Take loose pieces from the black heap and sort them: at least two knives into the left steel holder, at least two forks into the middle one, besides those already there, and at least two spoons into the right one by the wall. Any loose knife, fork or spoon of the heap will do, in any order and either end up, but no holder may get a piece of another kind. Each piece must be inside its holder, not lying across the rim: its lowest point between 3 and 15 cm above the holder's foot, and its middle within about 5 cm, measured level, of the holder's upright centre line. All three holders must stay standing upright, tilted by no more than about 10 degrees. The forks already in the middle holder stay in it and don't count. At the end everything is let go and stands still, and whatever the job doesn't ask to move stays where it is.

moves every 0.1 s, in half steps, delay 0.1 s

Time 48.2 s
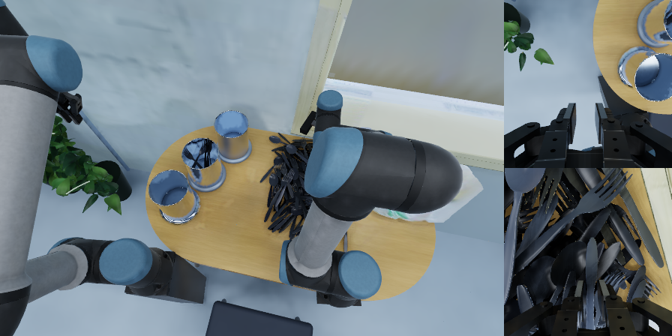C561 R570731393516599498554493584014 L386637359500600498597499477020

hold
hold
hold
hold
R500500500
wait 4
R498500498
hold
R498502498
hold
R500502498
R500504498
R500504498
R500504500
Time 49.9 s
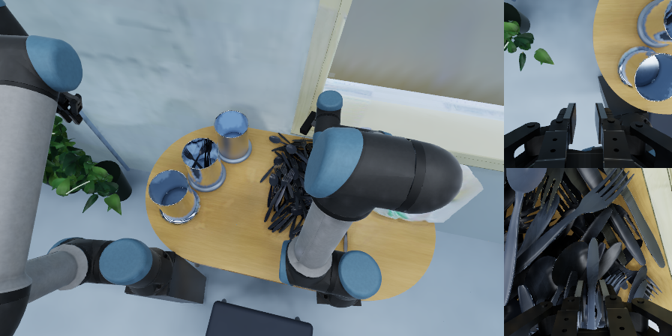C561 R570731393516599498554493584014 L386637359500600498597499477020

R500500500
hold
hold
hold
hold
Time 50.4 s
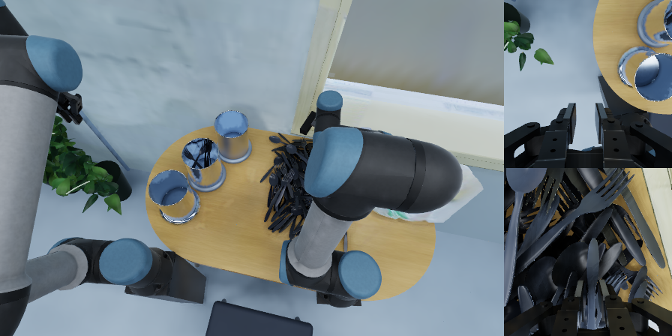C561 R570731393516599498554493584014 L386637359500600498597499477020

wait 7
R498494502
R498490502
R493490507503500505500
R490494508507502507500
R488496510508502510500
R490496508506502509500
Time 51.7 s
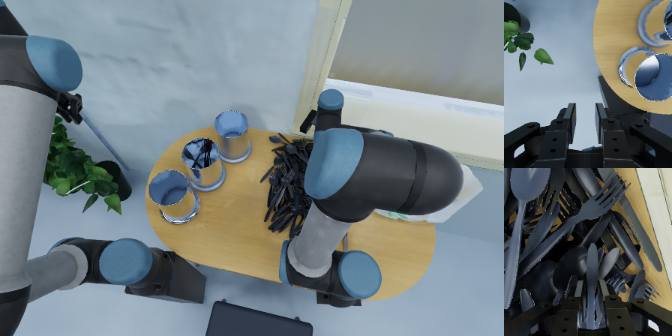C561 R568730394513599500555493583014 L386637359500600498597499477020

R492496509506500509500
R495496507507500507500
R495496505505500507500
R495498505505502505500
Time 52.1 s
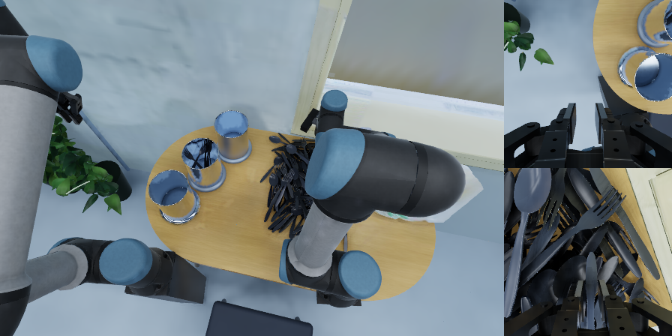C561 R567729395507600504556493583014 L386637359500600498597499477020

R495498505503502505500
R495498505503502505500
R497498504503500505500
R497498504
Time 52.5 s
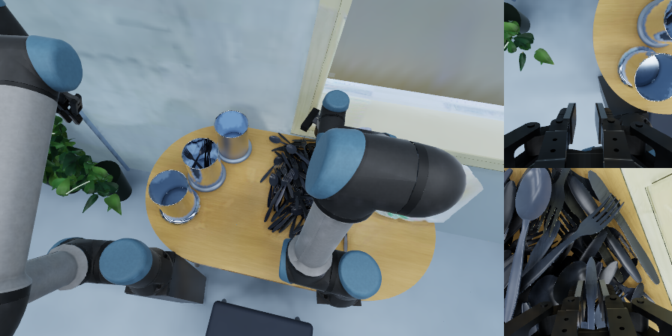C561 R565729396504600505557493582014 L386637359500600498597499477020

R497498504504500503500
R495498505503500505500
R495500505503500505500
R497500504503500505500
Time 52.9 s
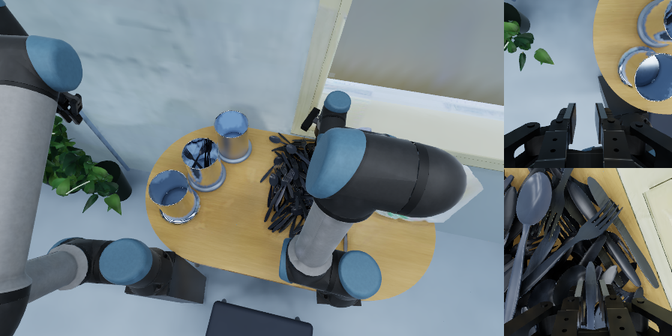C561 R565729397502600507557493582014 L386637359500600498597499477020

R497500504
R497500504503502505500
R495500503
R496502501
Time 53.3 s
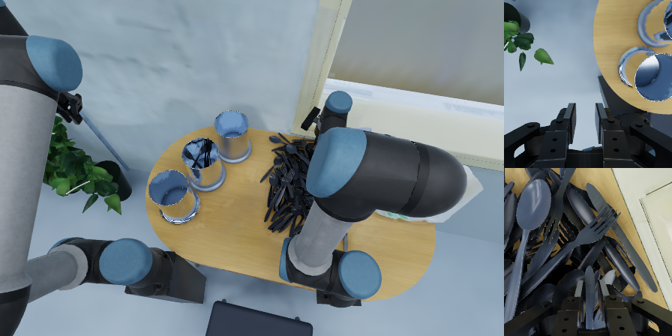C561 R564729398500600509557493582014 L386637359500600498597499477020

hold
hold
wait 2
R500502500502500502506
R500504500502500502506
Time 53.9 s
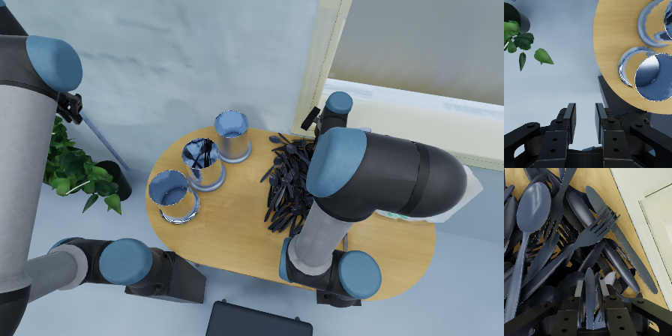C561 R564729398499600510558493581014 L386637359500600498597499477020

R500506500500500500506
R500506500
R500506500
R500506500
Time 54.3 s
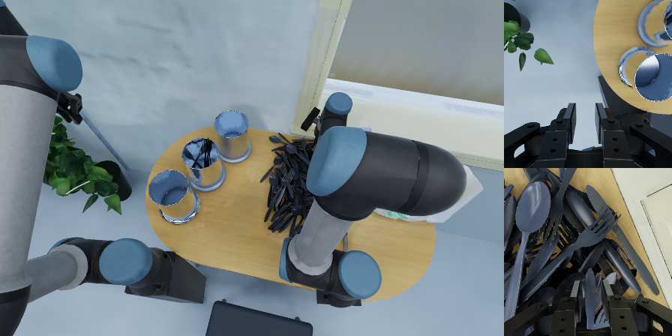C561 R564730398499600510558493581020 L386637359500600498597499477020

R500506500
R500506500
R500506500
R500506500
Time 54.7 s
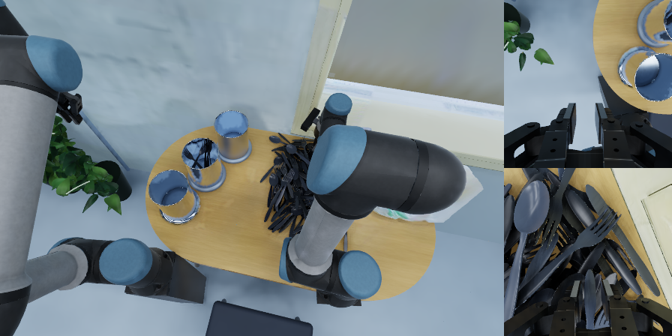C561 R564731398499600510558493581020 L386637359500600498597499477020

R500506498
R500506498
R500500500
hold
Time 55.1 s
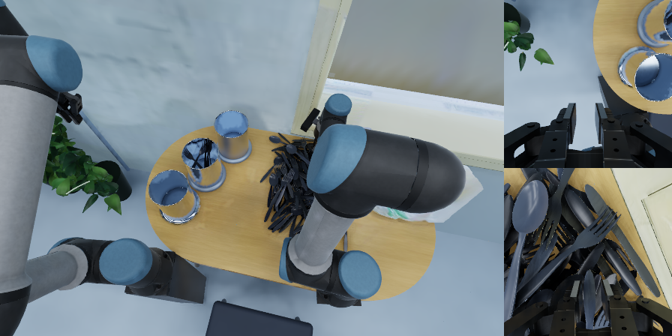C561 R564731398499599510558492581020 L386637359500600498597499477020

hold
hold
hold
R500498500
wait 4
R500494500
R498490498
R496490497
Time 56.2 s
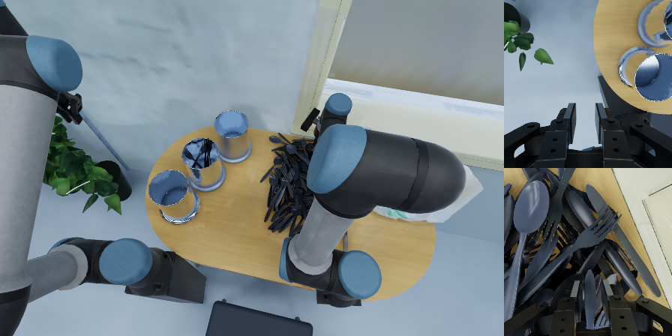C561 R564731398499600510558493581020 L386637359500600498597499477020

R496492499
R494496499
R494496499
R494496501
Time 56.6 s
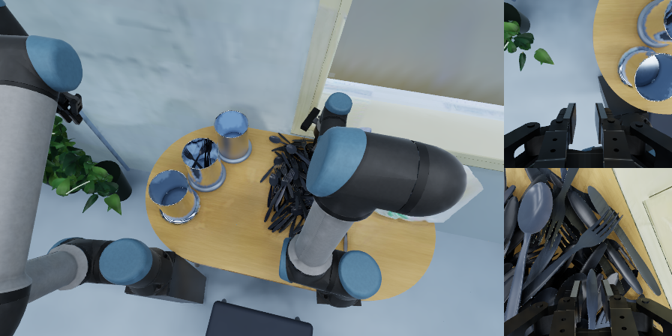C561 R563730398499600510558493581020 L386637359500600498597499477020

R494496501
R496498501
hold
hold
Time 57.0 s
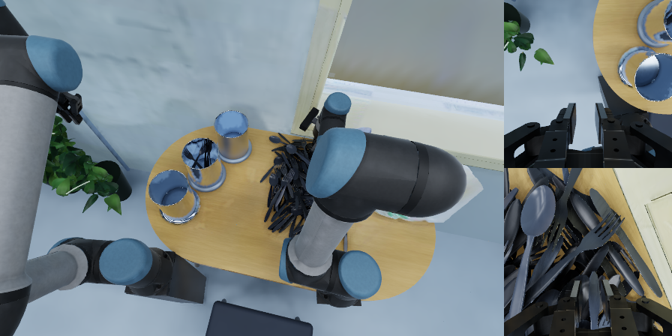C561 R562730398499600510558493581020 L386637359500600498597499477020

hold
R500500500502500500489
R500502500502500500489
R500504500500500500490
R500504500
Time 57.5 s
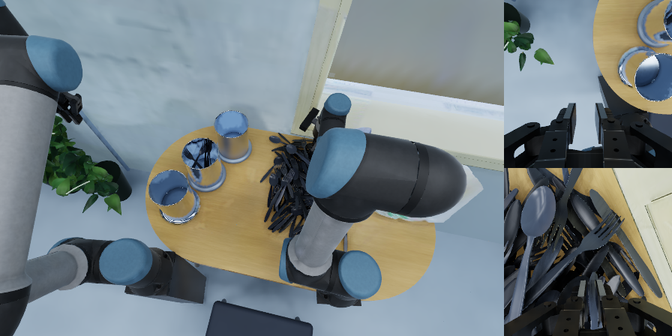C561 R562730398499599510558492581009 L386637359500600498597499477020

R500504500
R500506500
R500506500
R500508500
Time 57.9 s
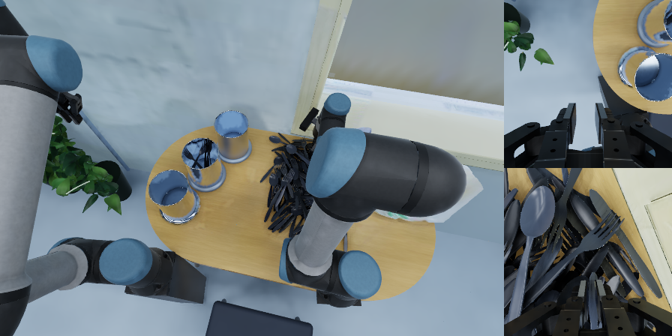C561 R562730398499599510558492581009 L386637359500600498597499477020

R500508498
R500508498
R498508498
R498508498
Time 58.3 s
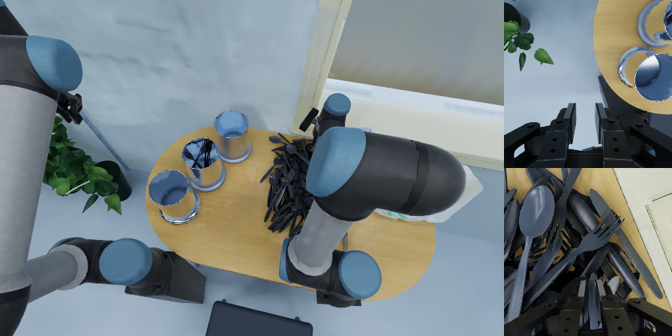C561 R562731398499599510558492581009 L386637359500600498597499477020

R500508498
R500508498
R500508498
R500508498
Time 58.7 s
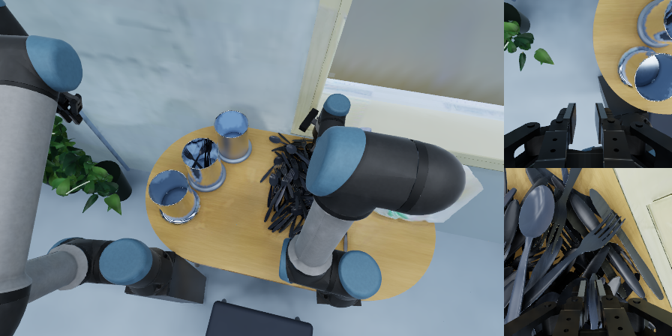C561 R562731398499599510558492581009 L386637359500600498597499477020

R500508498
R500500500
hold
hold
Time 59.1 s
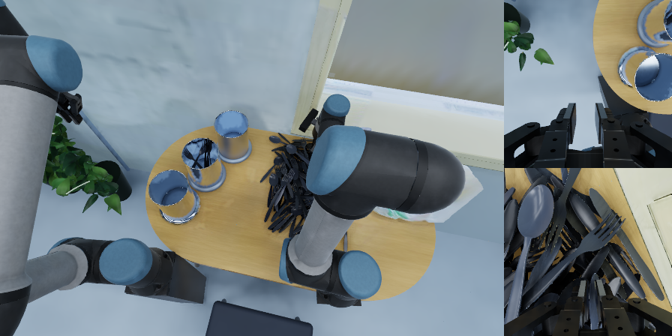C561 R562731398499599510558492581009 L386637359500600498597499477020

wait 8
R500502500
hold
hold
R500500500
hold
R500498500
hold
R502494500
R502488498
R504486499501500504500
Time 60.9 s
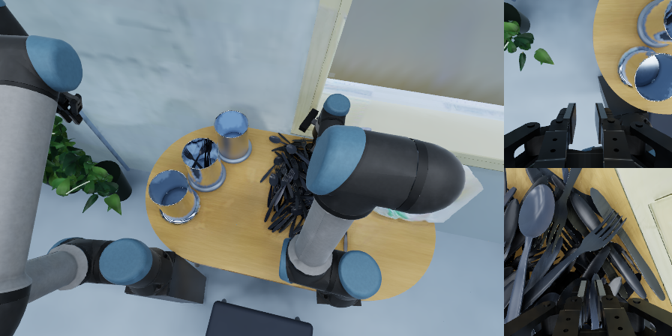C561 R562731397499600509558493581009 L386637359500600498597499477020

R506488499503500507500
R506492501502500509500
R506492501501500506500
R506492501501500506500
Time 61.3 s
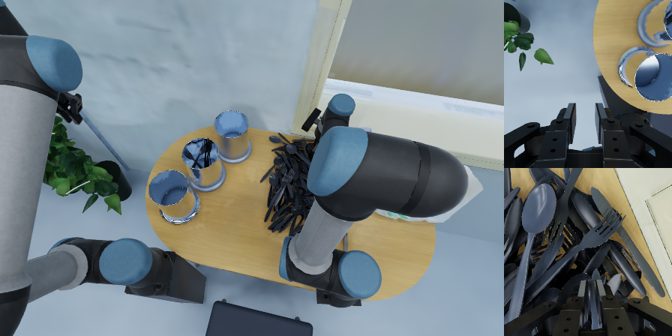C561 R563730397495599510558495581009 L386637359500600498597499477020

R506490501503500505500
R506492501503500507500
R506492501503500507500
R506494501503502507500
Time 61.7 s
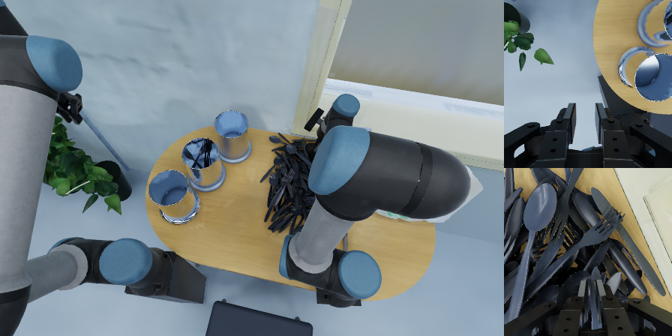C561 R564730397491599510558497581009 L386637359500600498597499477020

R506494501503502505500
R506494501501500504500
R508494501501500506500
R508494501503500507500
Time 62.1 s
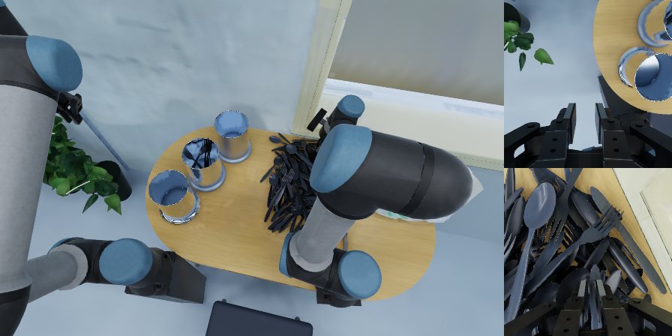C561 R564730396487599510559499581009 L386637359500600498597499477020

R506494503
R504494503
R502494502
R502494502
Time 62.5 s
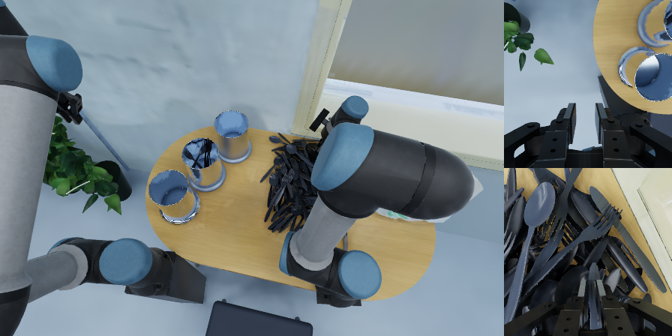C561 R565730396484598511559500581009 L386637359500600498597499477020

R502494502
R502494502
R502496502
hold
hold
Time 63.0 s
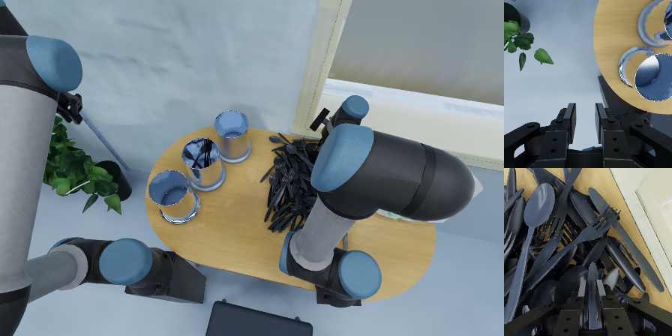C561 R565729396485598511559500581009 L386637359500600498597499477020

hold
R500500502500500500507
R500502502500500500507
R497504504500500500507
R498506502
R498508502
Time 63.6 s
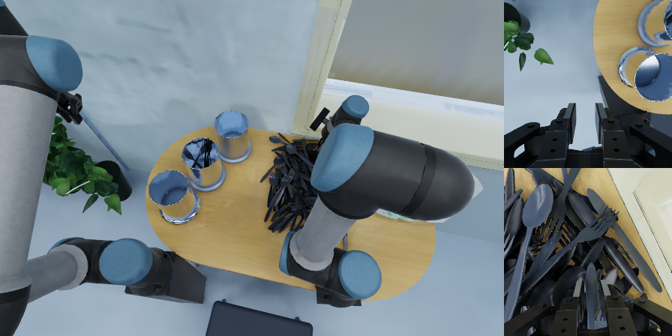C561 R565729397485598512559499581016 L386637359500600498597499477020

R500500500
hold
hold
hold
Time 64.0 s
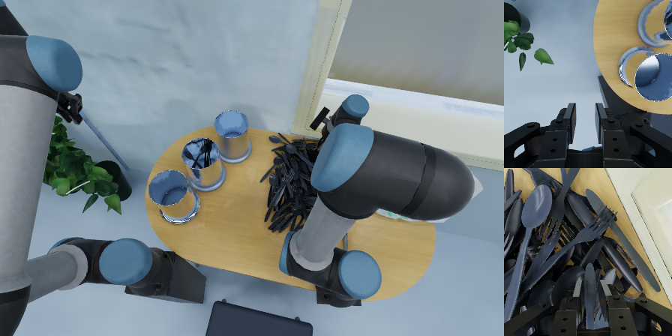C561 R565729397485598512559499581016 L386637359500600498597499477020

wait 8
R498502502
R496502501
R495500503
R500500500
R500500500
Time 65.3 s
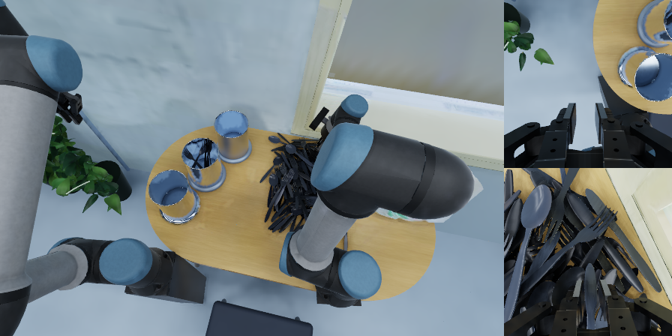C561 R565729398485598512559500581016 L386637359500600498597499477020

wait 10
R500496500
R500494500
R498494502
R497494504
R497496506
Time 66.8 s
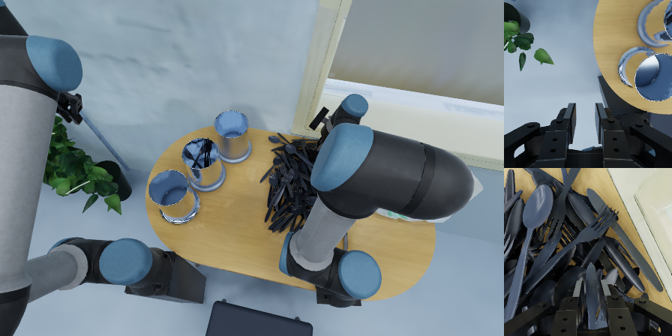C561 R564729397484598511559500581016 L386637359500600498597499477020

R497496506
R495496505502500500500
R495496505
R495498505504500503500
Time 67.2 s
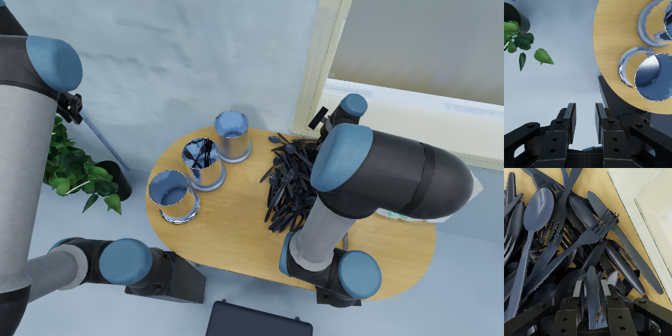C561 R564729398484598511559500581016 L386637359500600498597499477020

R495498507
R497498506
R499498504
hold
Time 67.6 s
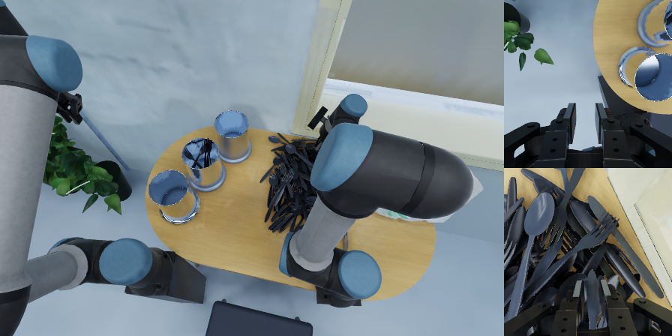C561 R563729398483598512559500581016 L386637359500600498597499477020

hold
R500500502
R500502502
R500504502
R498506500
R498506500
R498506500
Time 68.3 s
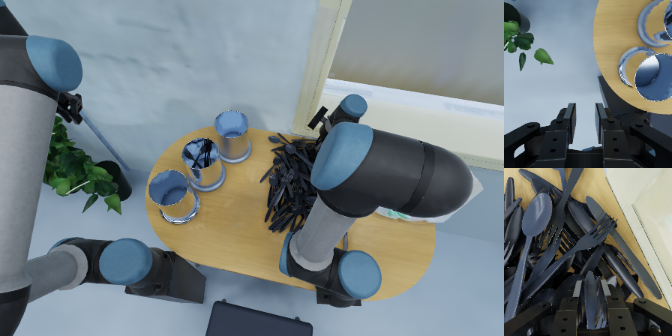C561 R563730399483598513559500581016 L386637359500600498597499477020

R498506500
R498506500
R498504498
R498506498
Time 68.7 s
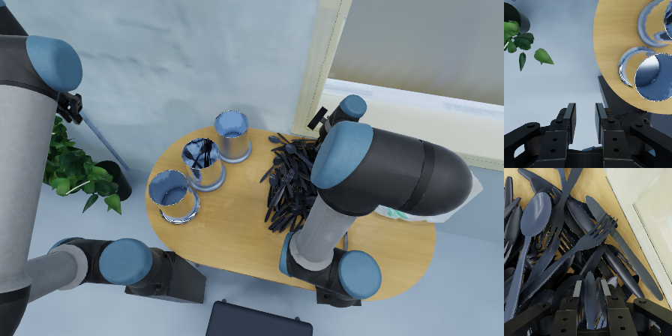C561 R563730399483598513559499581016 L386637359500600498597499477020

R498506498
R500506500
R500504500
R498506500
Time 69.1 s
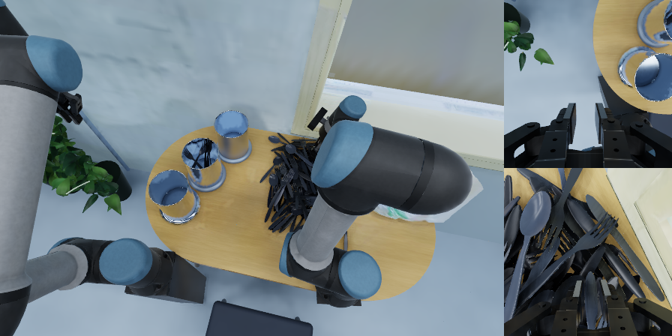C561 R563731399483598513559500581016 L386637359500600498597499477020

R498506500
R498506498
R500504498
R500504498
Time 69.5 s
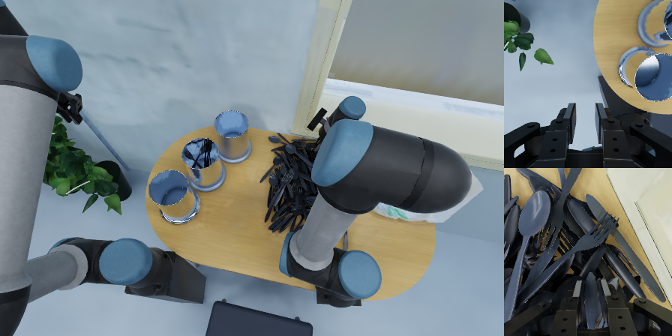C561 R563732399483598513559500581016 L386637359500600498597499477020

R500504500
R500504500
R500504500
R500500500
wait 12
R500498500
hold
hold
hold
hold
hold
hold
hold
hold
hold
hold
R500498500500500500484
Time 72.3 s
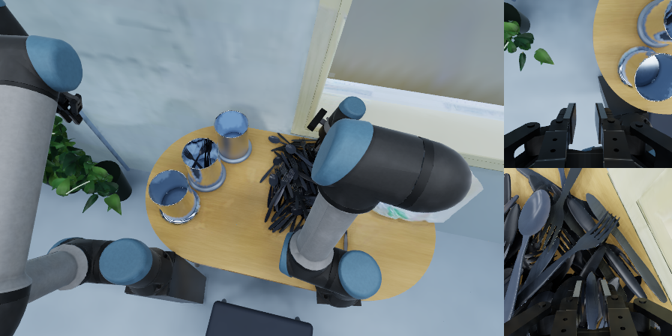C561 R563732399483598512559500581016 L386637359500600498597499477020

R500498500500500500484
R500498500500500500485
hold
hold
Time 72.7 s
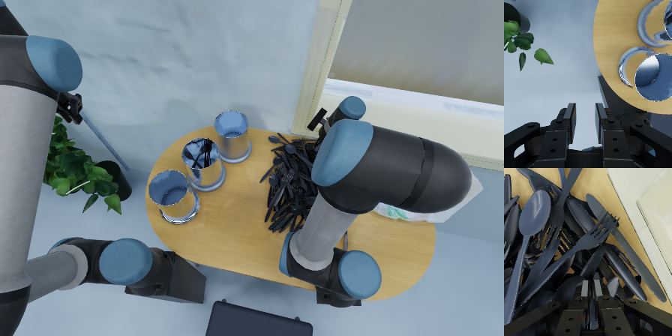C561 R563732399483598512559500581004 L386637359500600498597499477020

hold
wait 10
R500500500
R500498500
R500496500
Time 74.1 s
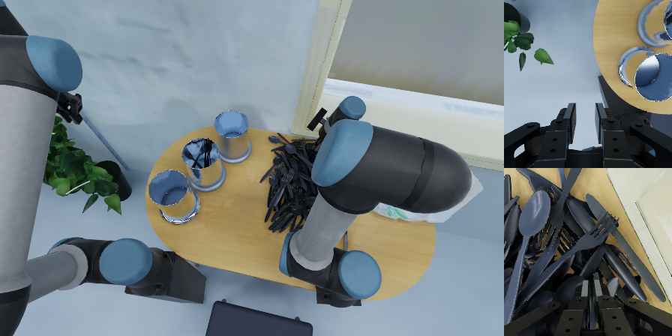C561 R563731399483598513559500581003 L386637359500600498597499477020

R500496500
R500496500
R500496500
R500494500
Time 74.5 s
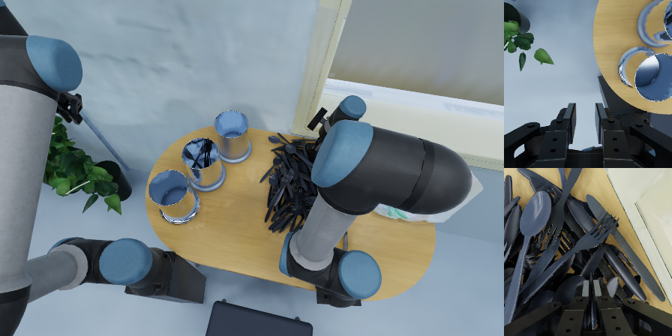C561 R563731399483598512559500581002 L386637359500600498597499477020

R502494500
R502492500
R500492502
R500492502
